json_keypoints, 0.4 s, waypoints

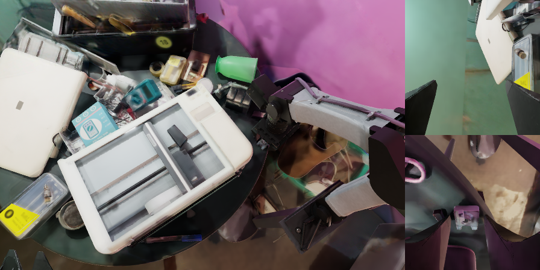R 252 -287 14, -3 -17 -99, -98 -19 6, 42. L 284 330 191, 80 -59 -12, -12 4 -99, 86. Camera 150 7 764, 28 -18 -94, -53 -85 1
{"right": {"points": [256.3, -266.5, 132.7, 282.6, -280.9, 12.5, 222.2, -292.4, 16.4]}, "left": {"points": [188.1, 400.5, 205.0, 277.5, 331.7, 138.0, 290.6, 327.9, 243.3]}}

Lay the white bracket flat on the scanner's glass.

{"right": {"points": [260.0, -265.7, 132.6, 285.6, -279.7, 12.4, 226.1, -290.0, 16.1]}, "left": {"points": [188.1, 400.3, 204.9, 277.3, 331.4, 137.5, 290.4, 327.7, 243.6]}}
